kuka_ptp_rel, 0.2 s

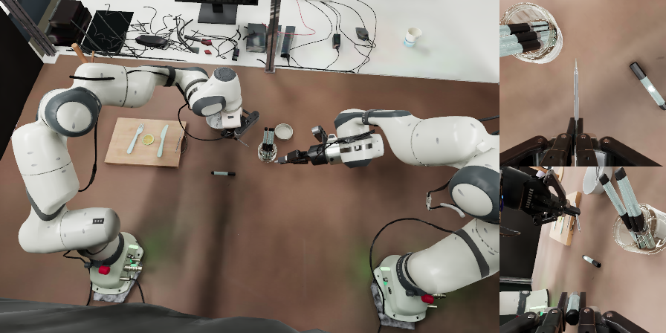R joints 23 11 15 -139 107 133 -73, 363 -69 167, -1 89 -45, 23 -43 -87, 15. L joints 12 42 -58 -108 38 127 64, 483 127 114, -5 -8 -100, -81 59 0, 3. Camera -146 23 1168, 43 3 -90, 8 -100 1

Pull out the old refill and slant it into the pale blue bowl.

R: GRIP(0.2)
L: PTP_REL {A1 -1.31, A2 0.78, A3 1.32, A4 3.42, A5 2.98, A6 -3.19, A7 6.45}
L: GRIP(0.0)
